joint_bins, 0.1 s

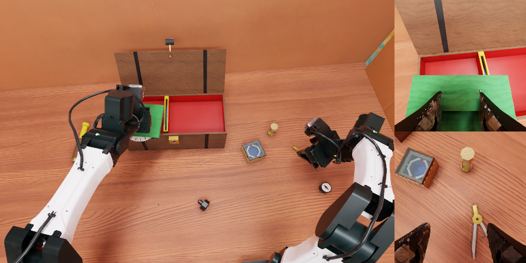R joints -37 107 79 -55 -31 -72, 348 -409 120, 42 33 -85, 59 -81 -3, 61. L joints -18 101 83 -25 -4 -6, 477 108 214, 72 -16 -68, -19 -98 3, 44. Camera 62 -36 909, 43 -3 -90, -9 -100 -1

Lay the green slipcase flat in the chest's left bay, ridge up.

124 134 132 126 127 119 163 128 132 130 131 128 127 0
